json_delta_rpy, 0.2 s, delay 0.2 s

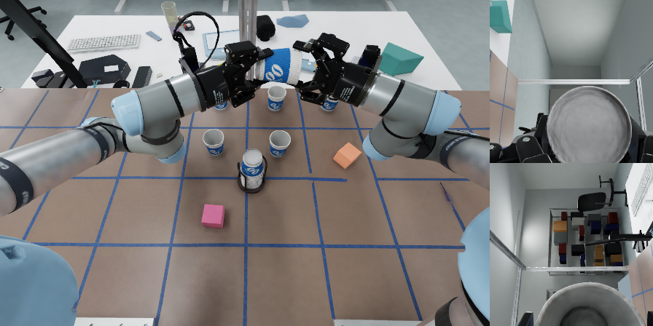R 637 -98 424, 49 87 -1, -1 0 -100, 87. L 625 -46 425, 51 -86 -1, 1 0 100, 62. Camera 201 0 734, 49 0 -87, 1 -100 0

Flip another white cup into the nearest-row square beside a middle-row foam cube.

{"right": {"position": {"x": -0.1, "y": -0.5, "z": 0.0}, "grip": 0.91}, "left": {"grip": 0.70}}
